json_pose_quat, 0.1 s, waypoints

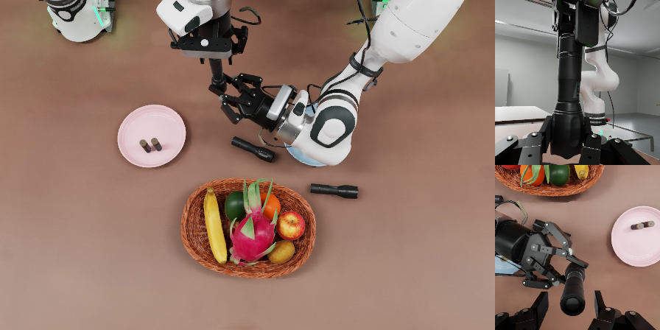R 360 -47 335, 0 -1 -100, -4 -100 1, 57. L 363 -52 241, -44 -85 28, -89 46 -1, 38. Camera 856 33 1050, -33 -2 -94, 0 100 -2
{"right": {"position": [0.360, -0.047, 0.335], "rotation": [0.005, 1.000, -0.022, 0.000], "gripper": 0.057}, "left": {"position": [0.363, -0.052, 0.241], "rotation": [0.682, 0.310, -0.515, 0.417], "gripper": 0.038}}

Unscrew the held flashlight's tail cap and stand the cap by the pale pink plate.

{"right": {"position": [0.359, -0.047, 0.338], "rotation": [0.001, 1.000, -0.025, -0.002], "gripper": 0.058}, "left": {"position": [0.363, -0.051, 0.241], "gripper": 0.000}}
